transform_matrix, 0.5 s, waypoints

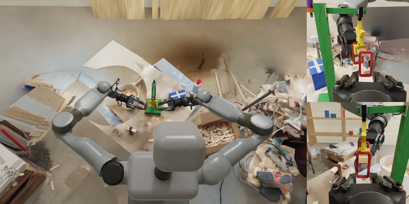R 436 16 183, -6 93 -35, 100 7 4, 32. L 437 99 186, -27 -90 -34, -96 29 0, 32. Camera -119 35 1295, 47 0 -88, 0 -100 -1
right matrix: -0.062 0.996 -0.056 0.436 0.349 0.075 0.934 0.016 0.935 0.039 -0.352 0.183; gripper: 0.032
left matrix: -0.102 -0.957 -0.271 0.437 -0.327 0.289 -0.900 0.099 0.940 -0.003 -0.342 0.186; gripper: 0.032

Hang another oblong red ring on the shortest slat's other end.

right matrix: -0.048 0.999 -0.023 0.435 0.350 0.038 0.936 0.017 0.936 0.037 -0.351 0.183; gripper: 0.000
left matrix: -0.109 -0.955 -0.275 0.439 -0.331 0.296 -0.896 0.097 0.937 -0.006 -0.349 0.187; gripper: 0.000
